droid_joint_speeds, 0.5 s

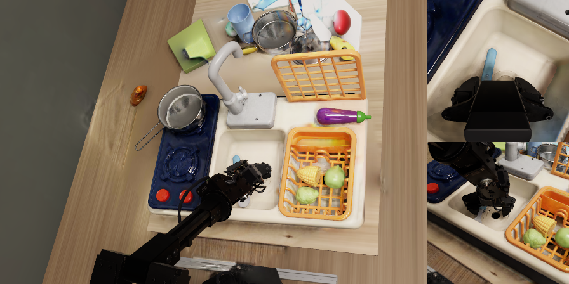R joints -5 -5 58 47 22 -77, 239 23 -40, 39 23 -89, 51 -86 0, 55. Camera 4 -250 700, 35 41 -84, 17 -91 -37

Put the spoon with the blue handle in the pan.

[0.09, 0.15, -0.30, -0.98, 0.30, 1.03, 0.00]
